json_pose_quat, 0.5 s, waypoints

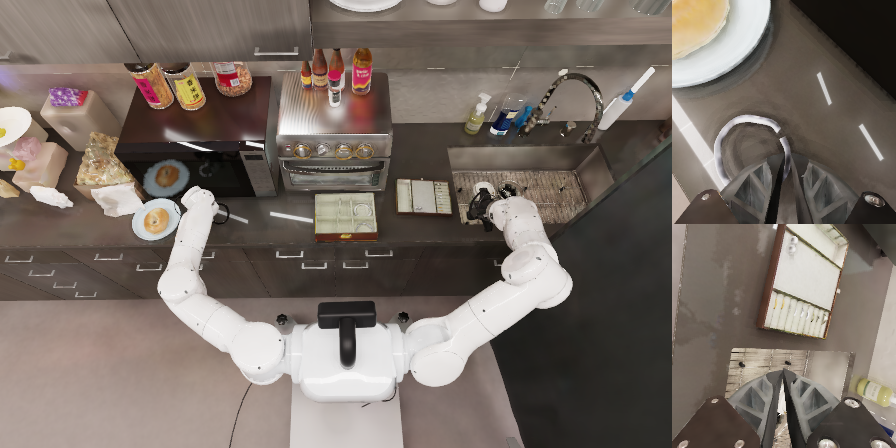R 519 -464 133, 58 12 -81, 79 17 59, 0. L 540 532 28, 26 31 -91, 76 -64 0, 4. Camera -128 20 1253, 47 0 -88, -1 -100 -1
{"right": {"position": [0.519, -0.464, 0.133], "rotation": [0.195, 0.599, 0.738, 0.241], "gripper": 0.000}, "left": {"position": [0.540, 0.532, 0.028], "rotation": [0.086, -0.887, -0.413, -0.189], "gripper": 0.004}}

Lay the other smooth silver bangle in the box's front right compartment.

{"right": {"position": [0.519, -0.464, 0.134]}, "left": {"position": [0.535, 0.508, 0.059], "rotation": [0.076, -0.895, -0.396, -0.191], "gripper": 0.000}}
